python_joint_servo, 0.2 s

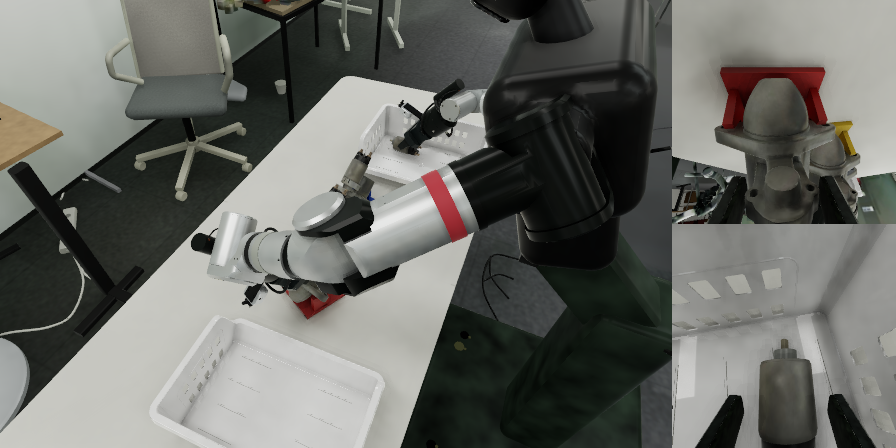R joints -10 -37 -6 -69 -50 28 -103, 358 -482 53, 62 -9 -78, -14 -99 0, 64. L joints -69 48 -72 -43 126 67 33, 387 208 129, -16 -55 -82, 92 -39 8, 53. Camera 41 691 913, 31 -61 -73, -89 -45 0
right.servo_j([-0.175, -0.644, -0.113, -1.208, -0.866, 0.480, -1.802])
right.gripper.move(0.064)
left.servo_j([-1.199, 0.842, -1.249, -0.743, 2.198, 1.166, 0.581])
left.gripper.move(0.053)

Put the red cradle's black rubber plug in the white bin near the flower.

right.servo_j([-0.158, -0.643, -0.122, -1.244, -0.843, 0.499, -1.778])
right.gripper.move(0.048)
left.gripper.move(0.011)
